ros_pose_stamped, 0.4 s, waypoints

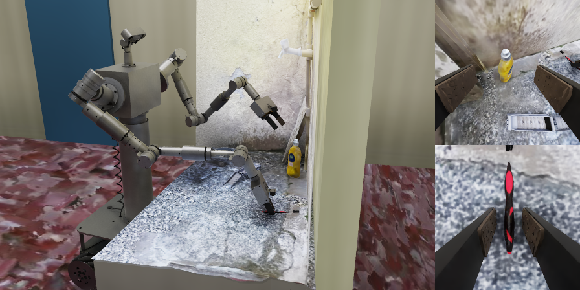R 724 -188 17, 43 13 -89, 28 -96 -1, 32. L 649 259 259, 71 -17 -68, -22 -98 1, 78. Camera 1024 -1675 859, -32 88 -34, 94 34 0
right_pose: {position: {x: 0.7244, y: -0.1876, z: 0.0167}, orientation: {x: -0.964, y: -0.136, z: -0.228, w: 0.036}}
right_gripper: {position: 0.0318}
left_pose: {position: {x: 0.6492, y: 0.2593, z: 0.2593}, orientation: {x: 0.911, y: -0.101, z: 0.397, w: 0.047}}
left_gripper: {position: 0.0776}

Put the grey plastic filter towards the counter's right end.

right_pose: {position: {x: 0.7114, y: -0.1912, z: 0.0424}, orientation: {x: -0.964, y: -0.138, z: -0.227, w: 0.036}}
right_gripper: {position: 0.0313}
left_pose: {position: {x: 0.6503, y: 0.2621, z: 0.2590}, orientation: {x: 0.911, y: -0.098, z: 0.397, w: 0.045}}
left_gripper: {position: 0.0779}
